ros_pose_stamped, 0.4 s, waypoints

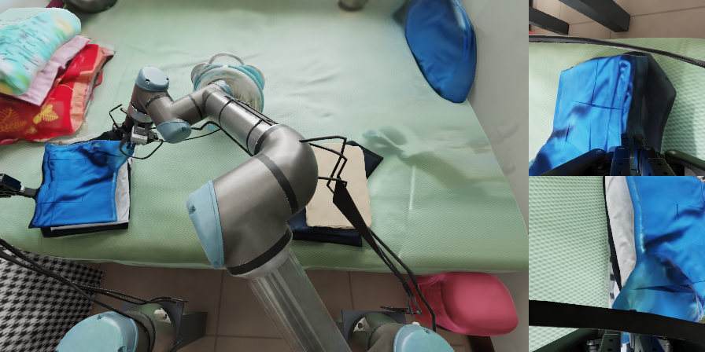R 550 467 103, -10 56 -82, -15 81 57, 10. L 364 734 101, 10 -56 -82, -15 81 -57, 9. Camera 80 -8 799, 47 2 -88, 4 -100 0
right_pose: {position: {x: 0.5501, y: 0.4674, z: 0.1028}, orientation: {x: 0.087, y: -0.950, z: -0.297, w: 0.028}}
right_gripper: {position: 0.0099}
left_pose: {position: {x: 0.3638, y: 0.7338, z: 0.1007}, orientation: {x: -0.086, y: 0.951, z: -0.296, w: 0.027}}
left_gripper: {position: 0.0090}

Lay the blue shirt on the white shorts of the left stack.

right_pose: {position: {x: 0.5483, y: 0.4680, z: 0.0969}, orientation: {x: 0.086, y: -0.951, z: -0.296, w: 0.029}}
right_gripper: {position: 0.0000}
left_pose: {position: {x: 0.3621, y: 0.7348, z: 0.0962}, orientation: {x: -0.086, y: 0.951, z: -0.295, w: 0.027}}
left_gripper: {position: 0.0000}
